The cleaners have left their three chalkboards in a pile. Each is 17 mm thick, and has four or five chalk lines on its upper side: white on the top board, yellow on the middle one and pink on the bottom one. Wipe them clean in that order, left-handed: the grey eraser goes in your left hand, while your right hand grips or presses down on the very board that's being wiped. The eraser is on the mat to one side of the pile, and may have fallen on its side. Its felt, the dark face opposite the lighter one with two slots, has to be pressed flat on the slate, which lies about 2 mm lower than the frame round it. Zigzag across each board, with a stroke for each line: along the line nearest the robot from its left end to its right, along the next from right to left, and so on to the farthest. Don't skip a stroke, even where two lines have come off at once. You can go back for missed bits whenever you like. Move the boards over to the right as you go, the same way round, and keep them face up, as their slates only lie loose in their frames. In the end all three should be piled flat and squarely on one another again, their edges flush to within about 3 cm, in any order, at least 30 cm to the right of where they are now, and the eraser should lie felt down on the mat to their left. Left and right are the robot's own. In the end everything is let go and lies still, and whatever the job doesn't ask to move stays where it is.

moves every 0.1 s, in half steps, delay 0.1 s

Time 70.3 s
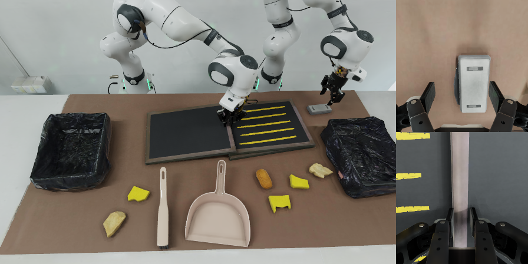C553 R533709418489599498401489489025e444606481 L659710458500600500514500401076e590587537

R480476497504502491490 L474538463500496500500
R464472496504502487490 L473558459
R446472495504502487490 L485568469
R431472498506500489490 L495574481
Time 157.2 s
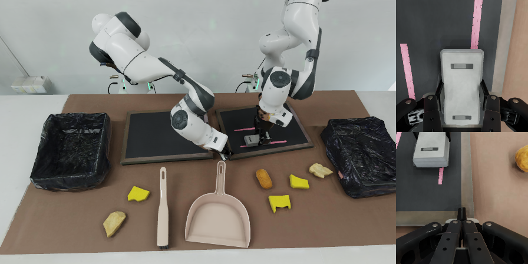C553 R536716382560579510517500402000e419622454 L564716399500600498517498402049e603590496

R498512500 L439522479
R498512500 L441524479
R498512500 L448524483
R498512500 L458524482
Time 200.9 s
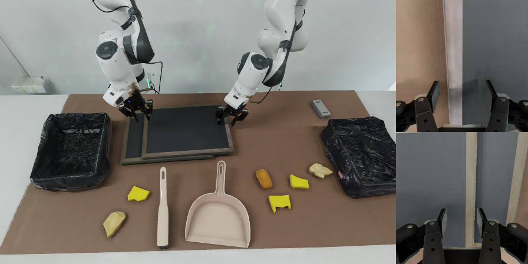C553 R439689409513599502401514492045e406584518 L528709418474596497404474492064e596587509

L463516493501502508500
L453518492501502508500
L445518490501500506500
L433516490
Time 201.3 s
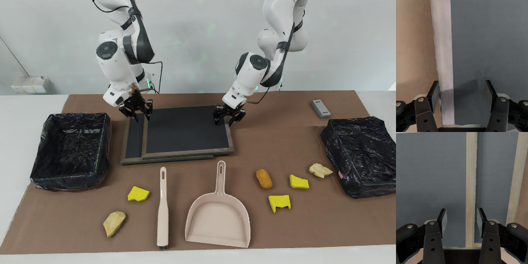C553 R439689409513599502401514492045e406584518 L525710418471596496405471492065e595587508

L419516490
L407516488506500503500
L407516486
L418514483
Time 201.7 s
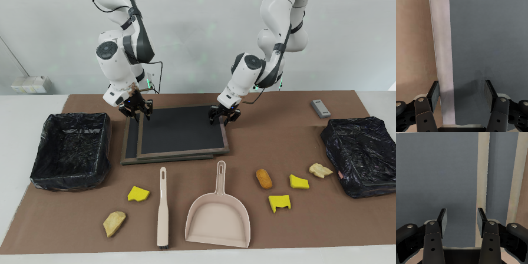C553 R439689409513599502401514492045e406584518 L519710419470595496405470492065e594588506

L428514481
L438512483
L444512484
L448512485
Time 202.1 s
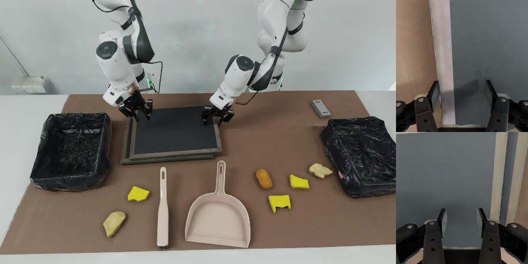C553 R439689409513599502401514492045e406584518 L512710418470595497405470492065e593589502

L449510487
L449510487
L449510487
L454508486
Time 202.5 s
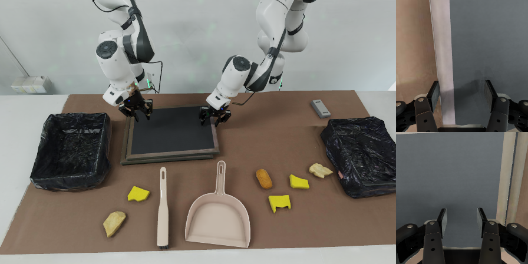C553 R439689409513599501401514492045e406584518 L509710418470595497405470493065e592590500

L460508487
L466510486
L470510487
L472510489
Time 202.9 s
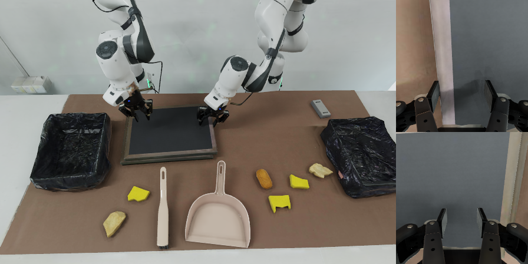C553 R439689409513599502401513492045e406584518 L507710417470595497405469493065e591591499

L472510489
L473510489
L479510490
L485510493
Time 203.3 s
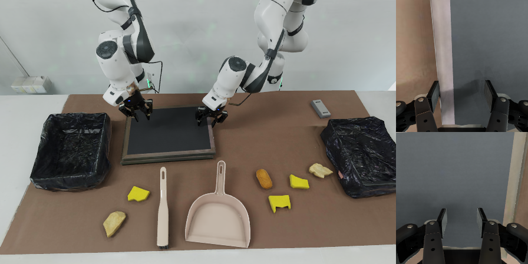C553 R439689410513599502401514492045e406584519 L505710417470595497405470492065e591591498

L491508496
L496506499
hold
L504498501
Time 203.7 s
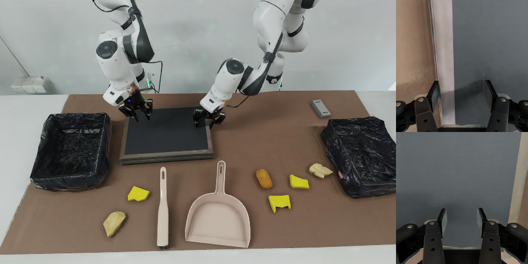C553 R439689410513599502401514492045e406584519 L503712416469595498405469492065e590592495

L506498501
L506498501
L506498501
L506498501
L506498501
L506498501
L506498501
L510480502
L514462502
L530438503
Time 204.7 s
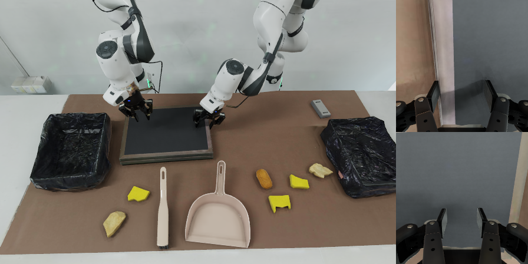C553 R439689410513599501401514492045e406584519 L503712416469595498405469492065e591592495

L546418506
L567408512
L580406516
L582416521
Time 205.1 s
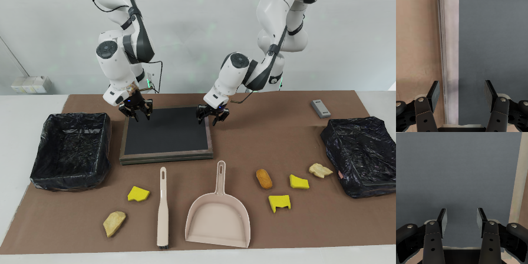C553 R439689410513599501401514492045e406584519 L508703414470595498405470491065e593590501

L581430523
L567448524
L555460524
L535474520
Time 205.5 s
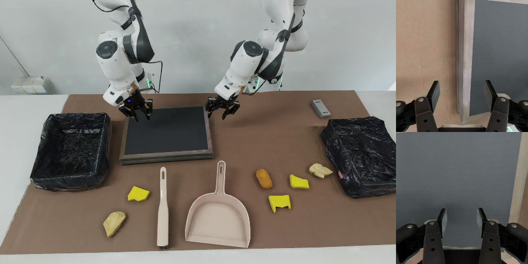C553 R439689410513599501401514492045e406584519 L517693415471596497405471491065e595587511

L523484518
L513490517
L511492516
L510490514
